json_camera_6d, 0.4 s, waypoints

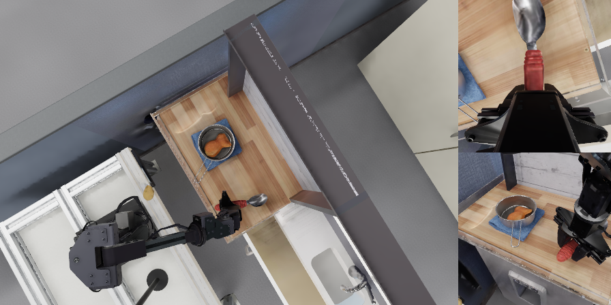R -8 142 894, -3 -7 100, 11 99 8, 23. Camera 956, 0 -8 -100
{"arm": {"position": [-0.008, 0.142, 0.894], "rotation": [0.993, -0.113, 0.017, 0.111, 0.991, 0.075], "gripper": 0.023}}

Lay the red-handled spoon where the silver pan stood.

{"arm": {"position": [0.002, 0.163, 0.909], "rotation": [0.996, -0.088, 0.010, 0.087, 0.993, 0.081], "gripper": 0.010}}
